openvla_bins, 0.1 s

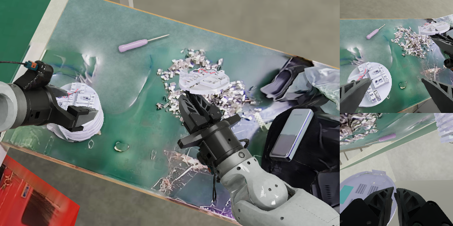R 35 -37 1027, -53 -78 32, -79 32 -53, 8. L -175 -19 967, 52 -6 85, 77 45 -45, 77. Camera 1062, 0 -39 -92

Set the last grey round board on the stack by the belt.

121 132 126 137 140 121 0 145 124 124 119 143 122 255
